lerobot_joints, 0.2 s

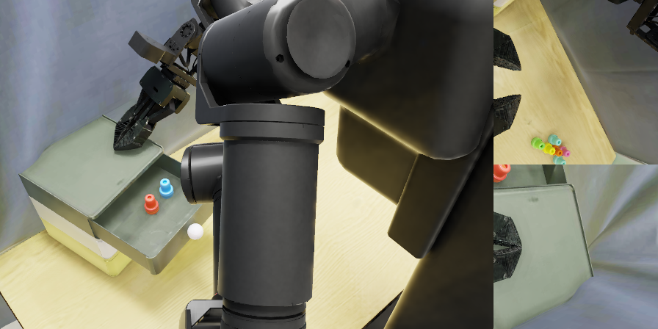R joints -54 -12 84 -81 -41 25 17, 396 231 224, 7 80 -60, 100 -9 0, 0. L joints 35 33 -23 -145 13 51 7, 249 64 201, 57 -41 -71, -58 -82 1, 30. Camera -260 492 972, 47 -43 -77, -67 -74 0
{"right_j1.pos": -53.8, "right_j2.pos": -12.5, "right_j3.pos": 83.5, "right_j4.pos": -81.3, "right_j5.pos": -40.9, "right_j6.pos": 25.3, "right_j7.pos": 16.7, "right_grip.pos": 0, "left_j1.pos": 35.0, "left_j2.pos": 32.6, "left_j3.pos": -23.0, "left_j4.pos": -145.2, "left_j5.pos": 12.7, "left_j6.pos": 51.0, "left_j7.pos": 7.4, "left_grip.pos": 32}

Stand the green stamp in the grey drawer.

{"right_j1.pos": -53.9, "right_j2.pos": -12.4, "right_j3.pos": 83.6, "right_j4.pos": -81.4, "right_j5.pos": -41.1, "right_j6.pos": 26.2, "right_j7.pos": 16.2, "right_grip.pos": 0, "left_j1.pos": 23.3, "left_j2.pos": 31.8, "left_j3.pos": -35.3, "left_j4.pos": -133.4, "left_j5.pos": 7.9, "left_j6.pos": 47.7, "left_j7.pos": 3.5, "left_grip.pos": 32}
